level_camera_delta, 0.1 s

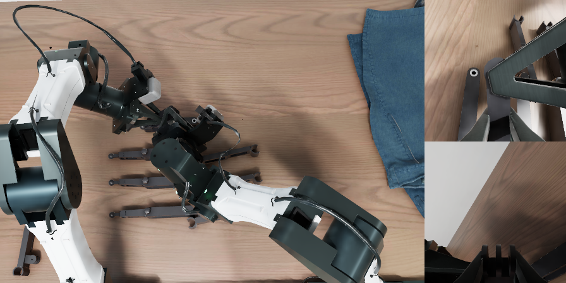R -102 783 341, -26 32 91, 52 84 -15, 21. L -133 797 341, 78 62 -6, 10 -22 -97, 13. Camera 907, -2 94 34, 100 2 0

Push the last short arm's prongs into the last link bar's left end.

R500500500500500500491 L500500500500500500491
